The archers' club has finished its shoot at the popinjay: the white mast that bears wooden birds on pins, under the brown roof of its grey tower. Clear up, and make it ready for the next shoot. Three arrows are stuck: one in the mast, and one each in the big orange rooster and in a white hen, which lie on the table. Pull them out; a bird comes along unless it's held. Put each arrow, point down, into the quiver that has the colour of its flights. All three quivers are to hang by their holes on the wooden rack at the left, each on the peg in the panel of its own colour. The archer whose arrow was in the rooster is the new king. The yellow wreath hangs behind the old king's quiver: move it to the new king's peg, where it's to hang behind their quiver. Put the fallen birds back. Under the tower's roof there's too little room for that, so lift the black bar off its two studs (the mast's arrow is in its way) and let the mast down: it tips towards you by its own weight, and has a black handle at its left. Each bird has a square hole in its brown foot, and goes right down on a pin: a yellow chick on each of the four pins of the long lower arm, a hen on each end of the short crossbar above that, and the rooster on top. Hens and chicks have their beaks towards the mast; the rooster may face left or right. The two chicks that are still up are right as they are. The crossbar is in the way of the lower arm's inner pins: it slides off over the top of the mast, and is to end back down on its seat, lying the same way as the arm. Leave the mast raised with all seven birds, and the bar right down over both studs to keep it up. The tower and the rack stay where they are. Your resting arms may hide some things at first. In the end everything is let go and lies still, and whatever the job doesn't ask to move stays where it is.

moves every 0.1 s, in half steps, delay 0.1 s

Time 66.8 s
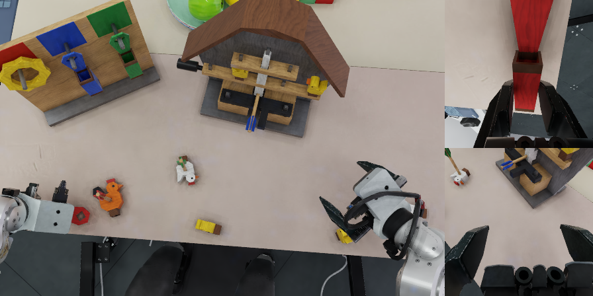C576 R547673280448560561575498566082e564658207 L411694268487596524478521405026e406637220

L503486516508504501490
L503488514508504499490
L503488516508504499490
L503492512506502500490
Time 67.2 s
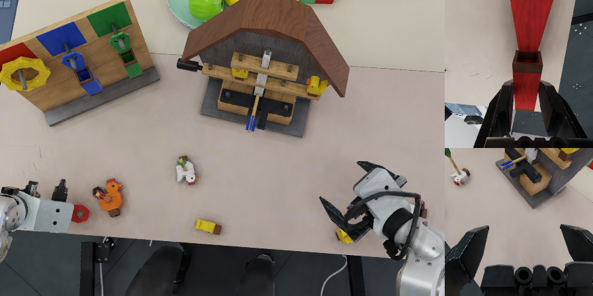C576 R547673280448560561575498566082e564658207 L411693269487596526476522405026e406638220

L501494508
L500498504
hold
hold
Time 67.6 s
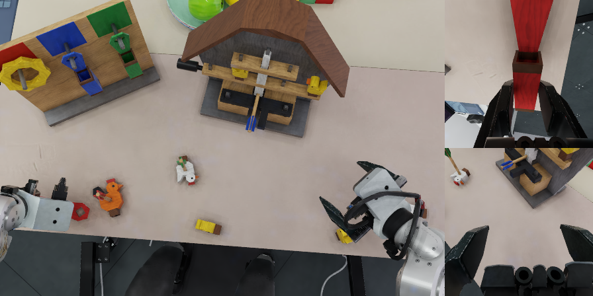C576 R547673280448560561575498566082e564658207 L411693270487595527476523406026e406638220

hold
hold
L498492506505502492490
L499486510509502483490
L495478516514506473490
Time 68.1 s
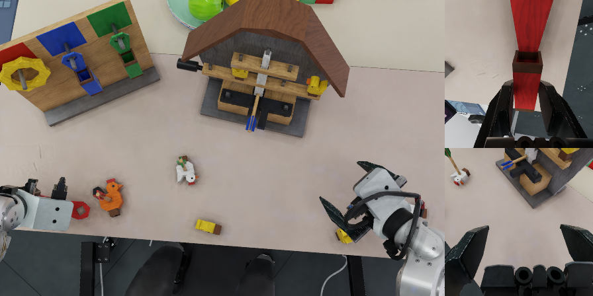C576 R547673280448560561575498566082e564658207 L412692271492595530477528407026e406640218

L491472519518506469490
L494470521521508462490
L496466522521508460490
L498464524523508458490
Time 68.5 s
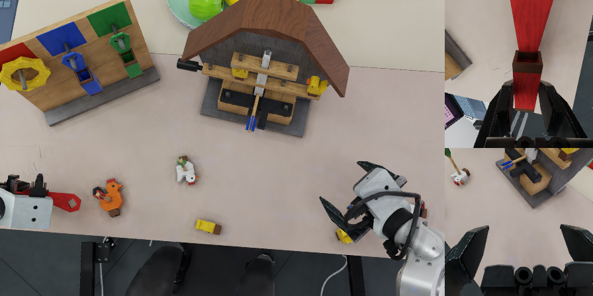C576 R547673280448560561575498566082e564658207 L409689275511591541481542412026e406645215

L498464524523508458490
L498464522523506456490
L496464522523504456490
L496468520519498454490
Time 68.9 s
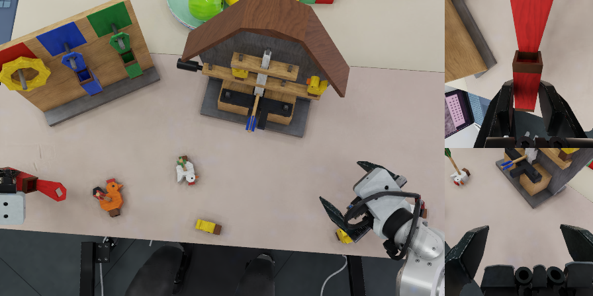C576 R547673280448560561575498566082e564658207 L408683280532578553490559420026e406648216

L496468520517496455490
L496468520513490455490
L496470520511486455490
L494470521507480455490
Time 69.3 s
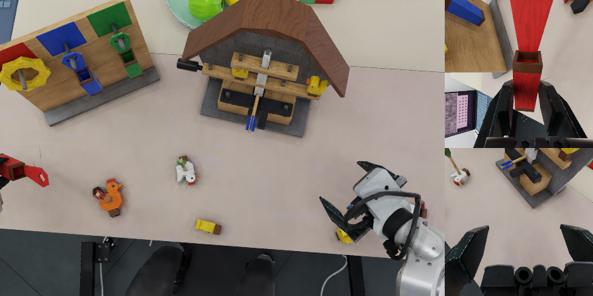C576 R547673280448560561575498566082e564658207 L407679284546563563510566426026e406650219

L494470523505478458490
L494468525505476458490
L496468524507476457490
L500466524509474459490
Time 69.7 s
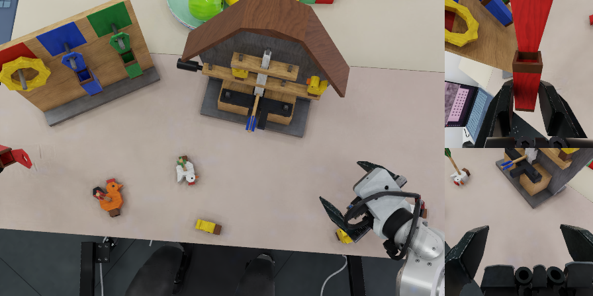C576 R547673280448560561575498566082e564658207 L406675288550549571536563431026e407652220

L502462524513474461490
L511460519517474465490
L515460517519474464490
L525460510522472468490
